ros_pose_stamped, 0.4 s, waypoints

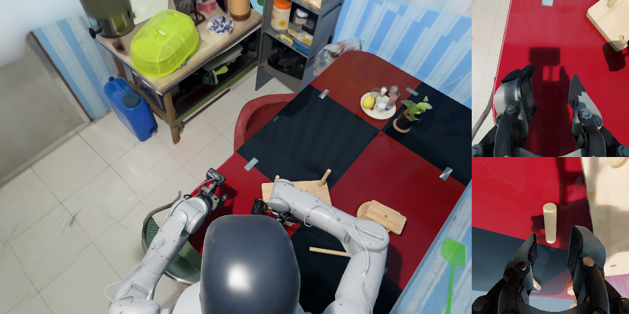R 416 -190 46, -4 -15 -99, 96 -27 0, 35. L 472 74 175, 62 -39 -68, -54 -84 -1, 36. Camera 21 13 1300, 48 0 -88, 2 -100 1
right_pose: {position: {x: 0.4162, y: -0.1897, z: 0.0459}, orientation: {x: 0.794, y: 0.603, z: -0.060, w: 0.048}}
right_gripper: {position: 0.0352}
left_pose: {position: {x: 0.4725, y: 0.0740, z: 0.1751}, orientation: {x: 0.879, y: -0.258, z: 0.385, w: 0.110}}
left_gripper: {position: 0.0359}

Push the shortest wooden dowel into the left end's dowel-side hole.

right_pose: {position: {x: 0.4125, y: -0.1910, z: 0.0147}, orientation: {x: 0.793, y: 0.605, z: -0.065, w: 0.047}}
right_gripper: {position: 0.0360}
left_pose: {position: {x: 0.4726, y: 0.0739, z: 0.1753}, orientation: {x: 0.879, y: -0.258, z: 0.386, w: 0.110}}
